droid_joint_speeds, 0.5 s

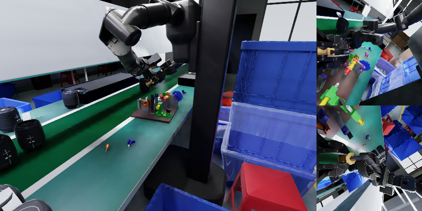R joints -12 -53 63 -105 34 -33 -3, 203 43 238, 10 98 -16, 57 8 82, 21. L joints -29 79 -78 -133 -17 -20 -19, 153 37 279, -8 -87 -49, -65 42 -63, 16. Camera -341 1039 533, 40 -83 -38, -90 -43 0

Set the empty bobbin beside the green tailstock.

[0.00, 0.00, 0.00, 0.01, 0.00, 0.00, 0.00, 1.00, 0.00, 0.00, 0.00, 0.00, 0.00, 0.00, 0.00, 1.00]
